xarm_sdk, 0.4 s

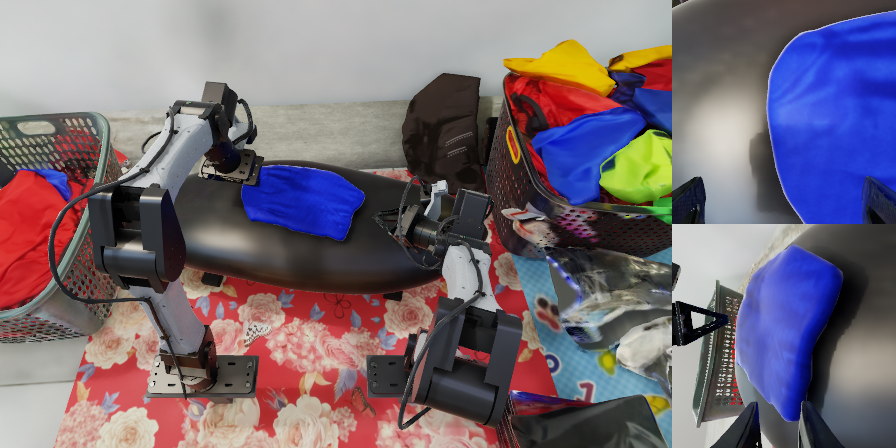R 274 -142 344, 56 76 -33, 10 -45 -89, 21. L 385 164 337, 27 -7 -96, -22 -98 1, 77. Camera -190 -48 1046, 54 0 -84, 0 -100 0
right.set_servo_cartesian([274.2, -141.8, 343.8, -110.3, -19.1, -29.1])
right.set_gripper_position(185)
left.set_servo_cartesian([384.6, 163.9, 336.9, 179.5, -16.0, -12.4])
left.set_gripper_position(667)

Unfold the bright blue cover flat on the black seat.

right.set_gripper_position(190)
left.set_servo_cartesian([394.8, 163.3, 351.6, 179.7, -19.7, -13.3])
left.set_gripper_position(676)
